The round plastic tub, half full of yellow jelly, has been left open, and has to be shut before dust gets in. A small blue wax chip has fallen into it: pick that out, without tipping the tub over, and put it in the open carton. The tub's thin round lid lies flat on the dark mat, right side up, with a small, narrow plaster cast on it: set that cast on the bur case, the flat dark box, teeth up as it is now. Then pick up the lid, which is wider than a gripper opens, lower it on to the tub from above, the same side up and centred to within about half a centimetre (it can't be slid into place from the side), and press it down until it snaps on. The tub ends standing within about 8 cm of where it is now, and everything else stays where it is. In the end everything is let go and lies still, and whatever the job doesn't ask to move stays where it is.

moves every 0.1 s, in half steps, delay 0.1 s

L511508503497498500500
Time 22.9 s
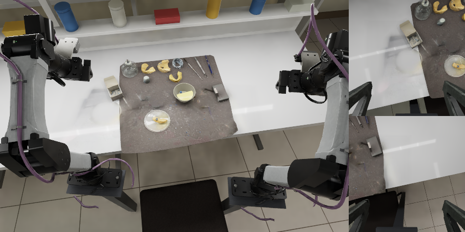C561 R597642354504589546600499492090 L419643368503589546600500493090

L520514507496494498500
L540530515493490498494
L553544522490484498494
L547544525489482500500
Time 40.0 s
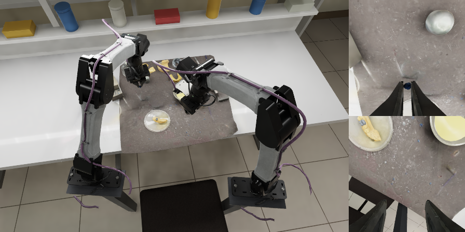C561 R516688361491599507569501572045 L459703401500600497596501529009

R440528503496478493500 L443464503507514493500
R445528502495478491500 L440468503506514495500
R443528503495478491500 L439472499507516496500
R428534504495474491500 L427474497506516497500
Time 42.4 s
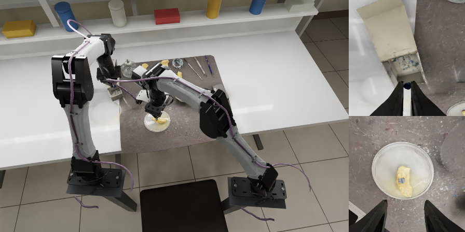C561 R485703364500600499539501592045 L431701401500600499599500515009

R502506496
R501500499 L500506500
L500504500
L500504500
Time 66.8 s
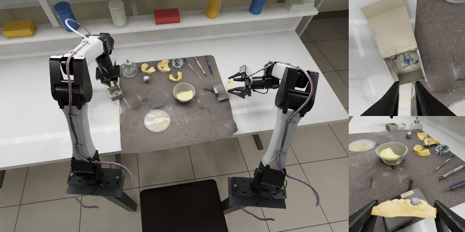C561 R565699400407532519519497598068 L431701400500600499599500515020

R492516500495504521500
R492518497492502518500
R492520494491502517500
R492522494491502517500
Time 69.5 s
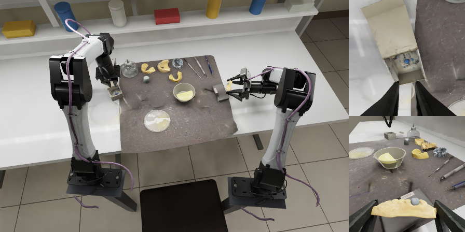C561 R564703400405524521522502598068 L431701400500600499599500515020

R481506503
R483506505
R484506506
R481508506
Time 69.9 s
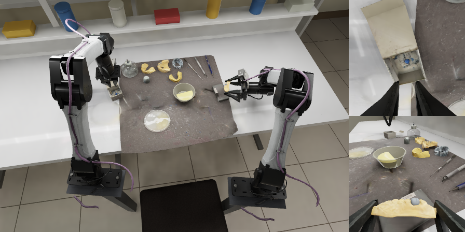C561 R562704401405524521522503598068 L431701400500600499599500515020

R483506505
R483506505
R484506506
R483506508
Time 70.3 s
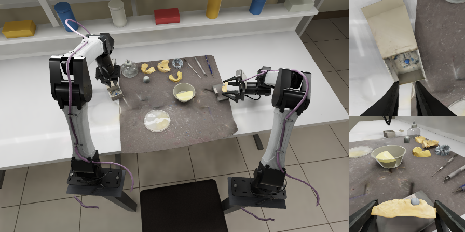C561 R559706401405524521522503597068 L431701400500600499599500515020

R484506506
R484506506
R484508506
R486510505
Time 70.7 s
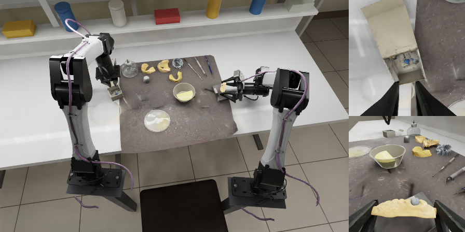C561 R558707402405524521522504597068 L431701400500600499599500515020

R486514505
R488516505
R493518504
R494522500
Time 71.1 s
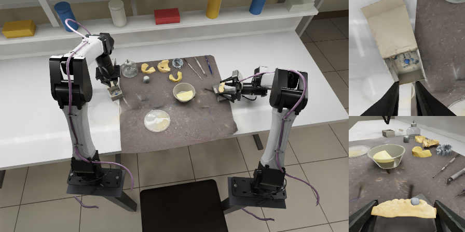C561 R556708403405524521522502598068 L431701400500600499599500515020

R494526497
R494530497
R494532497
R495536494
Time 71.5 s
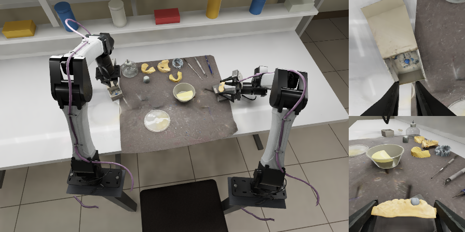C561 R557708403405524521522501598068 L431701400500600499599500515020

R495540494
R493544493
R493546493
R493546493
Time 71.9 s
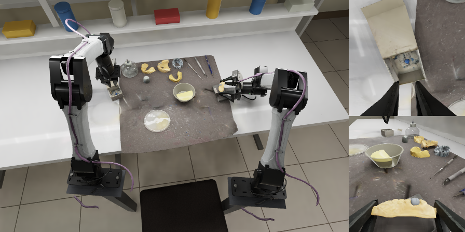C561 R557709403405524522522500597068 L431701400500600499599500515020

R495544491494498500500
R495540491494498500500
R493536493
R495530494
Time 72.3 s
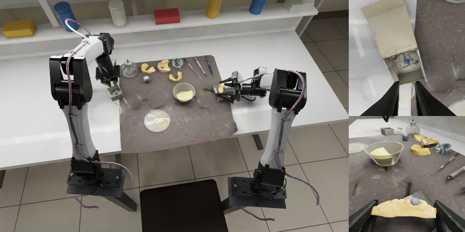C561 R557710403405524521522501598068 L431701400500600499599500515020

R495530494
R495530494
R494526497
R496520498
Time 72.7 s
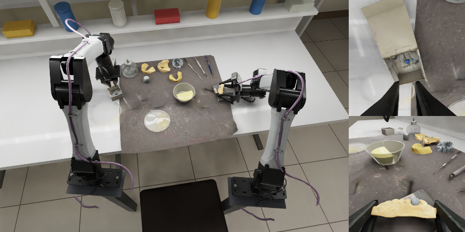C561 R556712402405522521522503598068 L431701400500600499599500515020

R496520498
R500500500500500500500
hold
hold
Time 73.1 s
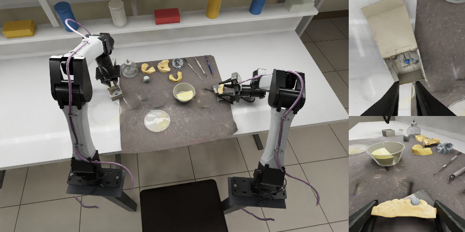C561 R556712403404521520522503598068 L431701400500600499599500515020

hold
R500498500
R500496500
R500494500500500500523
R500494500500500500523
R500492500500500500513
R503488500
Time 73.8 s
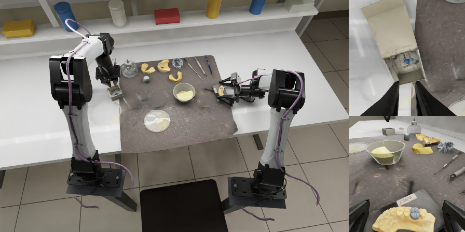C561 R556712403405522520521502598089 L431701400500600499599500515020

R503488500
R503488500
R501480501 L504500499
R501472501 L509500498
R501442501 L517500492503500500500
R501414501 L527500488
R503412503 L526496490
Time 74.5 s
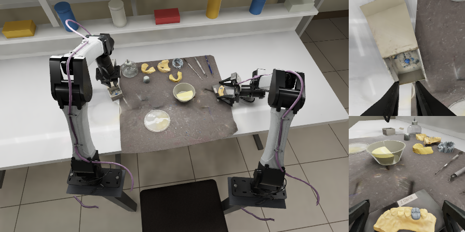C561 R556711402405523520521503598089 L431702399500600498599500515020

R499402501504504499500 L533484497511498500500
R494404497504506496500 L538478497514498501500
R477426472502514485500 L543478493515498502500
R462446459504520475500 L545480496515498502500
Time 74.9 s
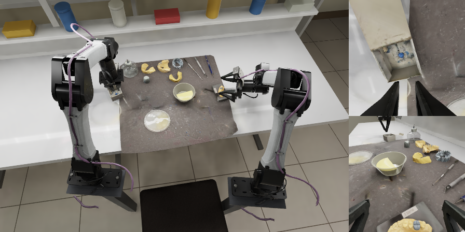C561 R555699400406526522524503597089 L436703395500600498599500515020

R453466448507524469500 L541482498514496501520
R452474460513528467500 L536484497514496501520
R471476486517526474500 L525484501513496502511
R474476489518528472500 L527482500513496502521
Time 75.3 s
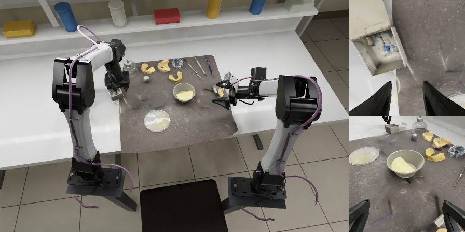C561 R545698386413541528531501595089 L442703393500600500599500515040

R472474485521530470500 L530482500514496503521
R475476482518526475500 L526484498513498502511
R470472479522524474483 L528484498514498503500
R471474480524528473483 L528482498514496503500
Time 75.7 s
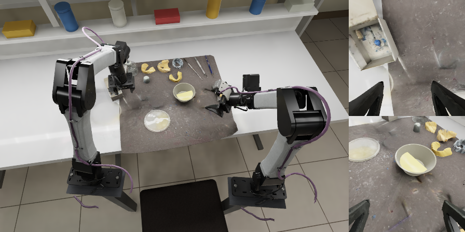C561 R540698380422551535537493593085 L446703391500600502599499516060

R477476481522526477491 L524484500513496502500
R471472478524526476475 L527482500513496502500
R473472479527528473475 L527484500513496502500
R479474484524526478487 L524484500513498502500
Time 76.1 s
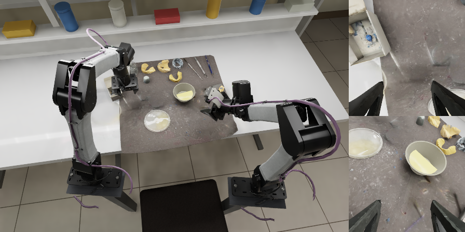C561 R532699370435561545542479589049 L450703390500600504599500517060

R475474479526526479482 L528484498513498502500
R475474479528530477482 L530484497514498503500
R480474481526528481491 L524484500514496503500
R477468478529528481500 L527484497513496502500
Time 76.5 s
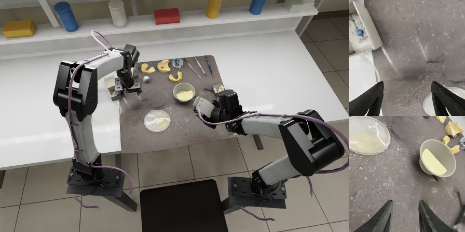C561 R524699361446566552540466585031 L454703387499600506599500517060

R480472478529532479500 L528484498513496502500
R484474482526528481500 L523484501513496502500
R481474474528528480500 L527484497513498502500
R484474474531530480500 L527484497513496502500
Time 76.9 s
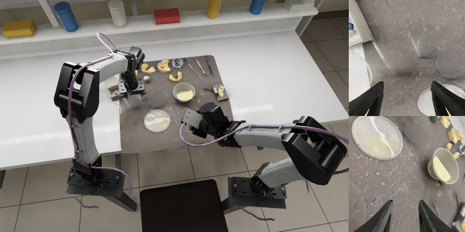C561 R519699354459567561539452579031 L458703386499600508598500517060

R484472479529526484500 L523484498513496502500
R478468479532528484500 L527484497513496502500
R474468480533530483500 L527484497514496503500
R472466482530526489500 L524484500513498502500
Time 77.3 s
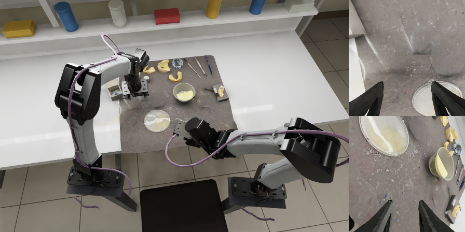C561 R514700346470566569533439572031 L461703384498600509598500518060

R471466478532524487500 L527484497513498502500
R476468473535526485500 L527484497514496501500
R476470476532522487500 L523484498513496502500
R472470469533520486500 L527484497513496502500
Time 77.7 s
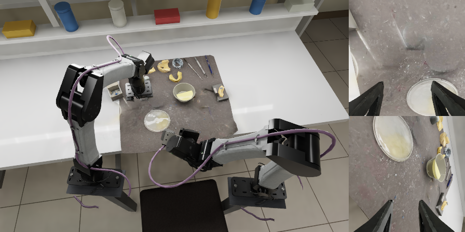C561 R505699337480559578525426562031 L465703382497599511598501518060

R475470466536520483500 L528484498514496501500
R479472474532518487500 L524484500513496502500
R477486466533516486500 L524484497513496502500
R483498467536516483500 L526484498513496502500
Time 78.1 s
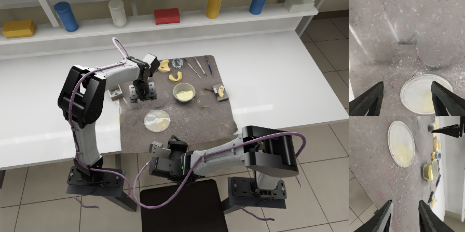C561 R499698330488552585518417553031 L469703380496599513598501518060

R480504469535514485500 L526484498514496501500
R479514465535508487500 L524484497514496501500
R484518471535508487500 L523486498514496501500
R481522474534506490500 L521486500513496502500
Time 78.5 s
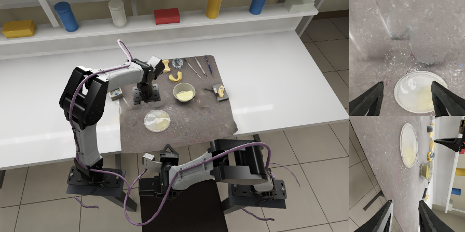C561 R494704323496542591509410542031 L472703378496599515598501519060

R485516478530504491500 L518486502511498500500
R492506486527502494500 L517490501511498500500
R493500493526502495500 L514492503511498500500
R492500494523500495500 L515494502511498500500
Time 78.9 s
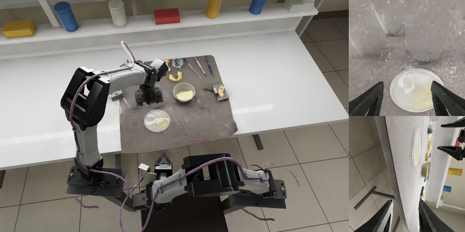C561 R491711318500533594503406533031 L475703377495599516598501520060

R493500495521498497500 L513494502511498500500
R496494496519498497500 L511496503510498502500
R494492497517496498500 L510494505510498502500
R493492498516496499500 L510494505510498502500
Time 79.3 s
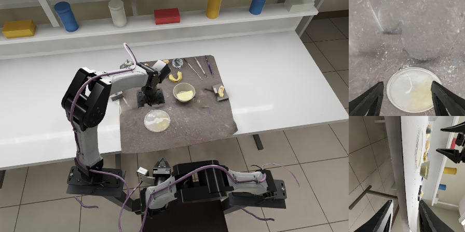C561 R490715317502527596500404527031 L476704376495598517598501520060

R494490500513496499500 L508494506508498500500
R494492503513496499500 L507500505508498500500
R494494503511496500500 L508504503508498500500
R494494503511496500500 L507504502507500502500
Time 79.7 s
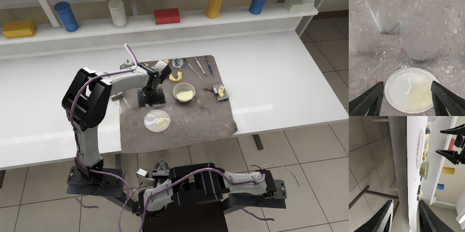C561 R490716316502525597499403525031 L477704376495598518598501521060

R494492503508496500500 L508500503507500502500
R493486501508496500500 L505498506507500502500
R493484501510496502500 L503498506507498502500
R494484503508496500500 L504498504507500502500
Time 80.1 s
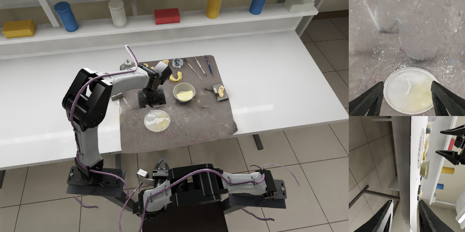C561 R490717316502525597498403525031 L478704376496598519598500521060

R494486503508496500500 L504498504507500502500
R497488503507496499500 L503498503506500503500
R497492503 L501496504
R499496501 L500496503
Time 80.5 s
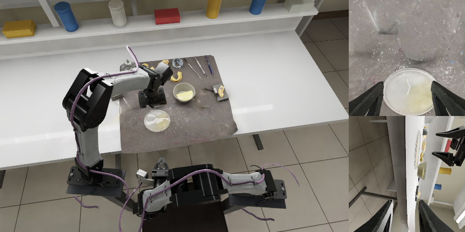C561 R489716316501522598498402522031 L478705376495598521598501520060

hold
hold
hold
hold
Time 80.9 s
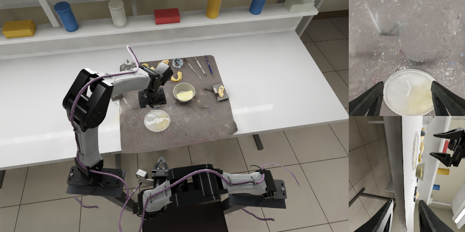C561 R489715316500521598498402521031 L478704377494597522598501521060

L505508509501504499500
L508518517500506500500
L510538526500508500500
L511560530499512501500
L512566525497510500500
L509560519499508499500
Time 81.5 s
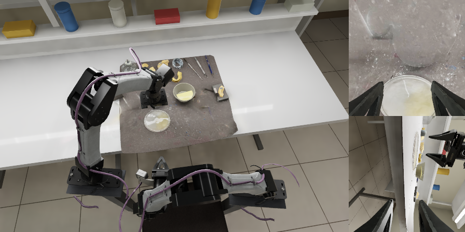C561 R489715316500521598498402521031 L480711379494597522598502517060

L504546513
L500544506
L496542501
L494540500
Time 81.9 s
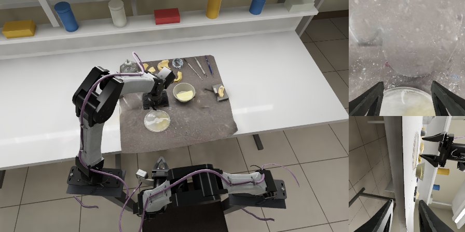C561 R489715316500521598498402521031 L481715381496597524599500516060

L494534497
L495530494
L495526483
L497524470
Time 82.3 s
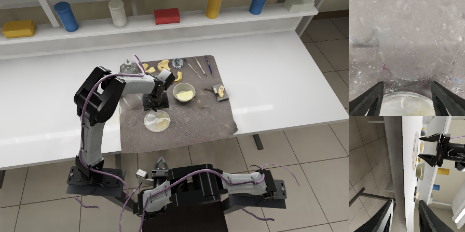C561 R489715316500521598498402521031 L481717380496597524599500516060

L502522452
L504516439
L508516420494500500500
L508516411492500500500
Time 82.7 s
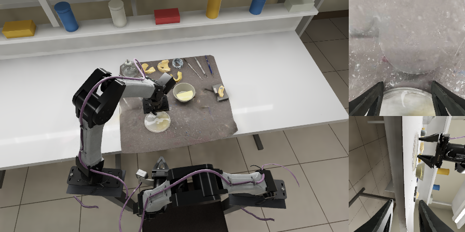C561 R489715316500521598498402521031 L481717376496596527599500515060

L507516410492498500500
L505516414490496498500
L504516412489496500500
L504516412489496500500
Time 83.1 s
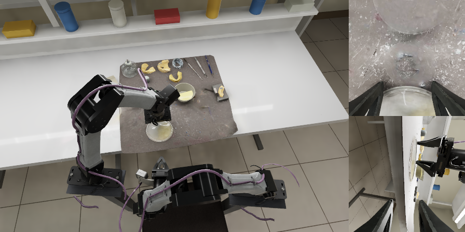C561 R489715316500521598498402521031 L484717365496596527599500514060

L502516414490496501500
L502514414490494501500
L499512428489494500500
L496510439489494500500
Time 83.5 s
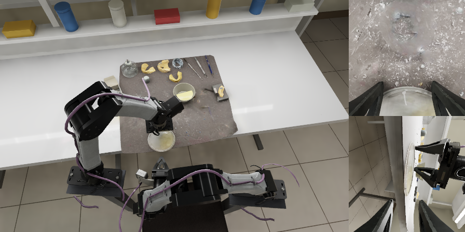C561 R489715316500521598498402521031 L486717354497596528599500513060

L491508457487494501500
L487504468489496502500
L488492475483496502500
L488480478480498502500
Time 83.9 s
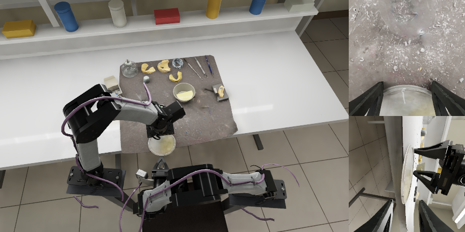C561 R489715316500521598498402521031 L486717349497596526599499515060

L491448481466500499500
L499420484456500494500
L498420489455500492500
L491436478458504495500
